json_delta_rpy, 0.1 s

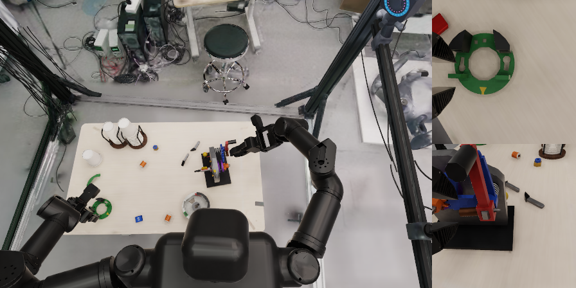R 472 -85 117, -11 71 -69, 11 -68 -72, 28. L 193 578 47, 1 0 -100, -56 -83 -1, 30. Camera 48 -5 1288, 38 0 -93, 0 -100 -1

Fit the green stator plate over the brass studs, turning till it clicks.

{"left": {"position": {"x": 0.1, "y": 0.3, "z": -3.3}, "grip": 0.32}}
